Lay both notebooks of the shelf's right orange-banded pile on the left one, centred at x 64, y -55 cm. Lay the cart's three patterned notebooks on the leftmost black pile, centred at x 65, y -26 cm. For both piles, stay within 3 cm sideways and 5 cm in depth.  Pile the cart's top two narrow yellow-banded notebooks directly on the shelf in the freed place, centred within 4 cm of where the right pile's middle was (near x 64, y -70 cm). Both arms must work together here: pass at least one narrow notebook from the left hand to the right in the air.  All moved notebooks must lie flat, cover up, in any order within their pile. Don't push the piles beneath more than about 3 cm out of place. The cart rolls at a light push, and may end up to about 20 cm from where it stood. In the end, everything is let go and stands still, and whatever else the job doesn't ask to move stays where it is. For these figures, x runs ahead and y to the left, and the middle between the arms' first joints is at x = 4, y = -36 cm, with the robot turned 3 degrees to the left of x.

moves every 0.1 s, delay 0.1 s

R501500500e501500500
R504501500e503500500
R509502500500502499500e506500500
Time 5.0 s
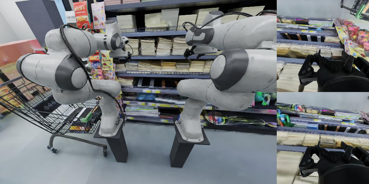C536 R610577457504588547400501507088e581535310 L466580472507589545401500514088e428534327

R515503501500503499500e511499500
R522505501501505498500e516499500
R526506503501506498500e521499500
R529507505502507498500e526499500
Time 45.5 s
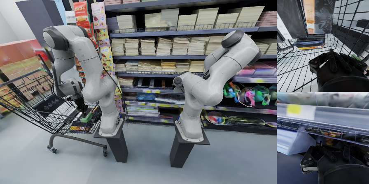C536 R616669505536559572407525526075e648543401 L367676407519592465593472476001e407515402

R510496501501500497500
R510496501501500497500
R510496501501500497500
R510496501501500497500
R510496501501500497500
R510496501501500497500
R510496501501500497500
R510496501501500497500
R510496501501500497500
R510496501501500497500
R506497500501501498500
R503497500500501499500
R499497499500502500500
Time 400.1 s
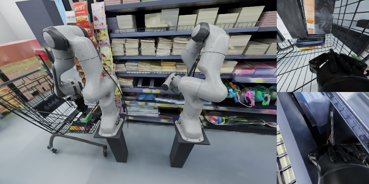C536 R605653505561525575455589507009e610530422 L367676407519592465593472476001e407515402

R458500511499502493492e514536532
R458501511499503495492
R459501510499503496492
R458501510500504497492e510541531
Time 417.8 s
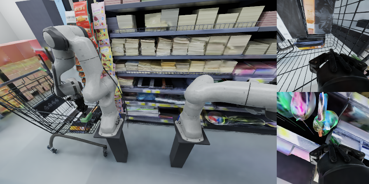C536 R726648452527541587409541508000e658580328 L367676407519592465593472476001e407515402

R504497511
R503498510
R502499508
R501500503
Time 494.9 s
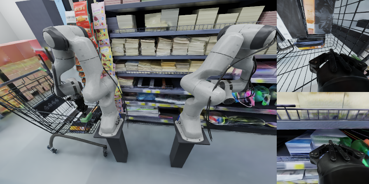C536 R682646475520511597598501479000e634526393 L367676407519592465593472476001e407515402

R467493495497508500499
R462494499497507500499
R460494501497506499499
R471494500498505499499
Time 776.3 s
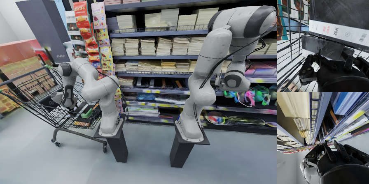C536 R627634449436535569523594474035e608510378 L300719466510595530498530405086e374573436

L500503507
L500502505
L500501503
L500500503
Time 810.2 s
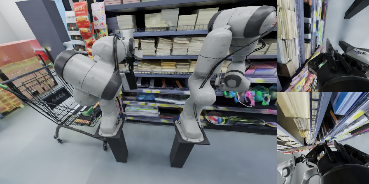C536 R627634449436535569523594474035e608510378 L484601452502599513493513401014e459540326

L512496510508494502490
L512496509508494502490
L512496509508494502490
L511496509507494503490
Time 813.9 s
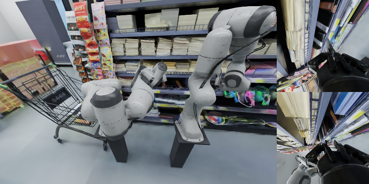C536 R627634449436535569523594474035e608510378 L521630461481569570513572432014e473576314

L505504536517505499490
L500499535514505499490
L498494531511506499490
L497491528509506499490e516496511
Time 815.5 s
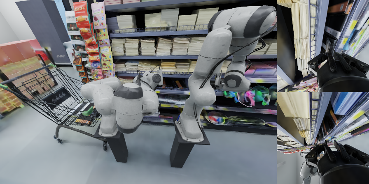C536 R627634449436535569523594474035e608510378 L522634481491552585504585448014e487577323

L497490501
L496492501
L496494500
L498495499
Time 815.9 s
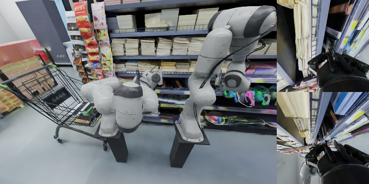C536 R627634449436535569523594474035e608510378 L521632481492551585504586449014e487576323

L500497499
L501498499
L501499498
hold
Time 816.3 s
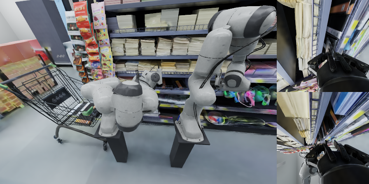C536 R627634449436535569523594474035e608510378 L521632481493552585504585448014e487575324

hold
hold
hold
hold
hold
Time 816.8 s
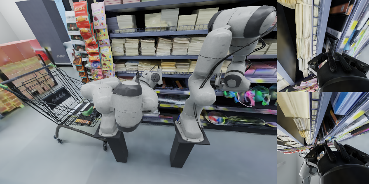C536 R627634449436535569523594474035e608510378 L521632481493552585504586448014e487574324

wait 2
L495507513504507500490
L491515525507514501490
L490525536509515501490e555402625
L491533543507514499490e561414642
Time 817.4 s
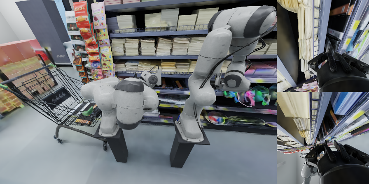C536 R627634449436535569523594474035e608510378 L519633484499544590496590456014e492569333

L499525534502510496490e545433618
L509520532502507492490e534470587
L516517526502504491490
L521520520504503492490
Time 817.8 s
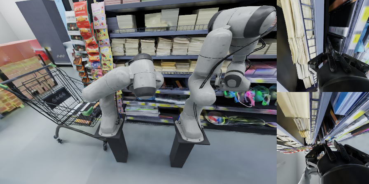C536 R627634449436535569523594474035e608510378 L515639496505539592492592462014e506558357

L521523519506502494490e521553506
L518522522507502496490e520561500
L514521525508502497490
L510522525506501498490
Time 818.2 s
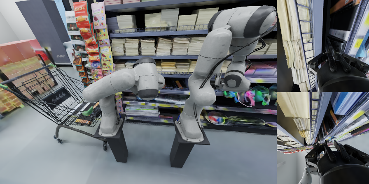C536 R627634449436535569523594474035e608510378 L519643500508535593495594465014e510566360

L508521524504501498490
L508521521501501497490e511537510
L508521518500501497490e508529511
L507521515498500496514
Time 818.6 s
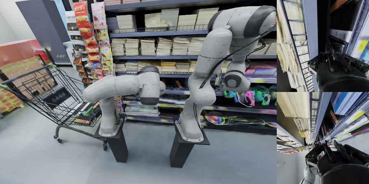C536 R627634449436535569523594474035e608510378 L520647505508532594494595469014e513576361

L506523514497500497507
L506525513496500497510
L505525512495499497500
L505525511495499497500
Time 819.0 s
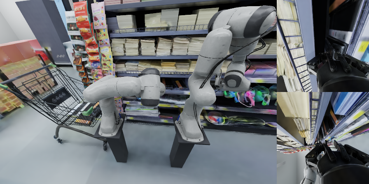C536 R627634449436535569523594474035e608510378 L520650507509533594493594467025e514578363

L505524510494499497500
L504521503495499496500
L503518496496499496500e501504502
L503515490497499496500e499503494
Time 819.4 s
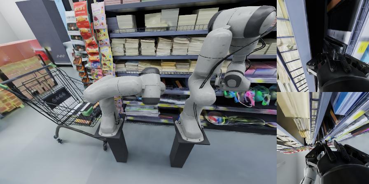C536 R627634449436535569523594474035e608510378 L520653508508535593493594465024e515579365

L503514485497499496500
L502512482497499497500
L501510480498499497500
L499508478497498496500
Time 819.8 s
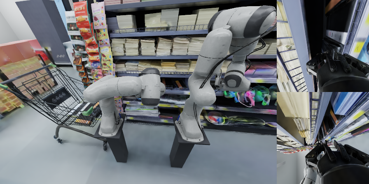C536 R627634449436535569523594474035e608510378 L521654505509536593492593465024e514579363

L498508478497497496500
L498508479496497496500
L498508484496497496500
L498508486495496496505
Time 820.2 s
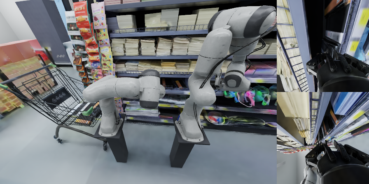C536 R627634449436535569523594474035e608510378 L521653500510535593492594465025e512579358

L497508487495496496505
L498508486494495497500
L498508485494495497500
L498507484493496497500
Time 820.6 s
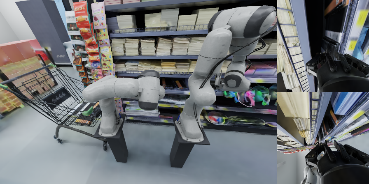C536 R627634449436535569523594474035e608510378 L520653498509536593493593464029e511578355

L499507487494496497500
L498507491494496497500e496487496
L498507494495496497500
L499508495495497497500
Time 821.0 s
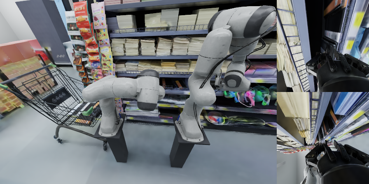C536 R627634449436535569523594474035e608510378 L520653496509537592493593463029e510576353

L499509495495497497500
L500510495495497497500
L500509495496498498500
L501507496497499499500
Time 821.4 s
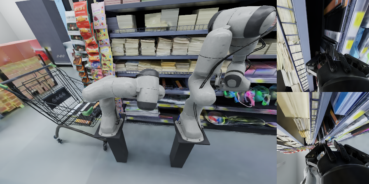C536 R627634449436535569523594474035e608510378 L520654495507539592496592461029e510575353

L501505497
L500503499
hold
hold
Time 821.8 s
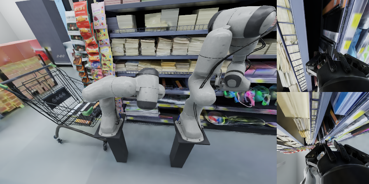C536 R627634449436535569523594474035e608510378 L520655494507541591497591459029e509574352

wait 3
L501486491496497500509
L502471482492493500509
L506459464489488500515
L509455447487484500508
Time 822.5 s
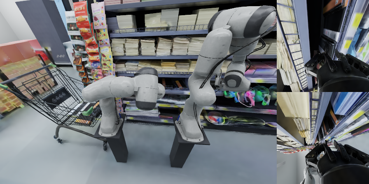C536 R627634449436535569523594474035e608510378 L520648491498547588501588453044e500570342

L505455435486484499514
L500455432487485499507
L489448442487487498512
L481443452486488497506e436496457
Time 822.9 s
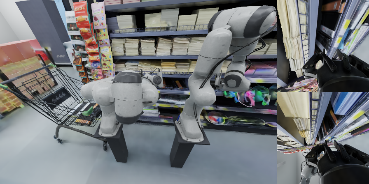C536 R627634449436535569523594474035e608510378 L521638471487561578509579440056e482564324

L477442462484492496508e445484474
L477444467481496496500
L478448471479501496505
L479453473476503495500
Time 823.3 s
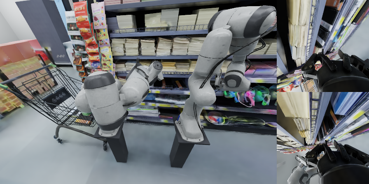C536 R627634449436535569523594474035e608510378 L512619459484577562520564426066e464557317

L479459477475506495505
L479462480475508495500
L474468488477511496505
L470471494478513497500
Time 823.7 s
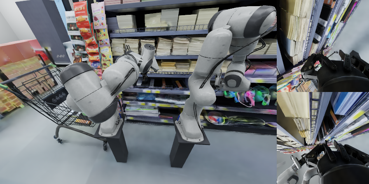C536 R627634449436535569523594474035e608510378 L502609453490590542519543412072e455548319

L475478498483513497500
L473481501486514498500
L470482502487515499500
L468482503489516499500
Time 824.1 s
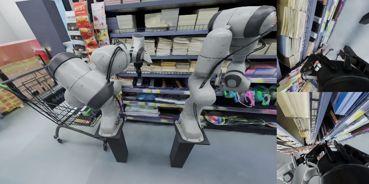C536 R627634449436535569523594474035e608510378 L493605453495596529512529405073e452541323

L464481505490516499500
L462481506490516499500e499485513
L459481507491516499500
L470484508494512499500
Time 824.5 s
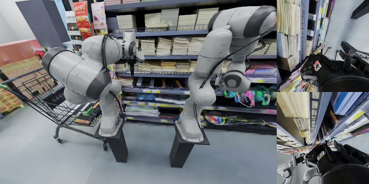C536 R627634449436535569523594474035e608510378 L480601454499599516498516401073e449535326

L468484509495511499506
L465483509496511500506
L459481510495512500500
L469482510497510500500
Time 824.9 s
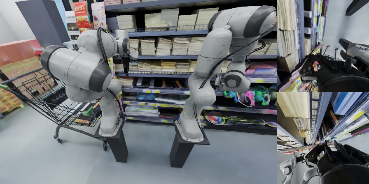C536 R627634449436535569523594474035e608510378 L470600454500599511491511401079e449533329

L467483510498508499500
L464483510499507500500
L457483510500507500500
L453483509500506500500
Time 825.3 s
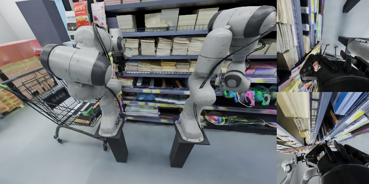C536 R627634449436535569523594474035e608510378 L459599456500600508487508401079e449531331

L451484508501506499500
L450485507501505499500
L464486506501505500500
L463487505501504500500
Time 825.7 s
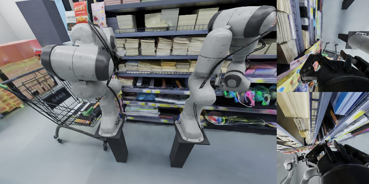C536 R627634449436535569523594474035e608510378 L444598457501600506485507401079e450529333

L461487505501505500500
L454486505502505500500
L450486505502504500505
L448485506502504500505
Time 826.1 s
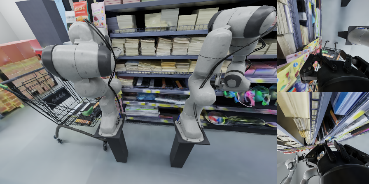C536 R627634449436535569523594474035e608510378 L432597457501600505483506402082e451528335

L447485507502504500500
L459485508502504500500
L459485509502504500500
L456485510503504501500
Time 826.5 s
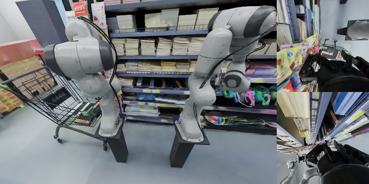C536 R627634449436535569523594474035e608510378 L421597456502600504483505402084e451526337

L450485510503504501500
L445486511504504501500
L443487512504504500500
L442487513503503501500
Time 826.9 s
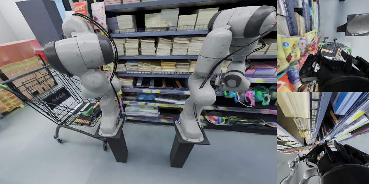C536 R627634449436535569523594474035e608510378 L408596456502600504481504402084e451522342

L455487512503503501500
L454487513503503501500
L452487514503503501500
L445487514504503502500
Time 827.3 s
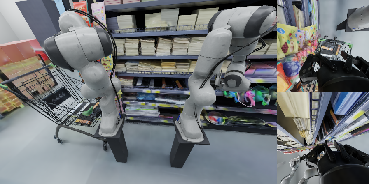C536 R627634449436535569523594474035e608510378 L397596458503600504481504402084e449519348

L455488513504503502500
L453489513504503502500
L450490513504503502500
L443490514504503502500
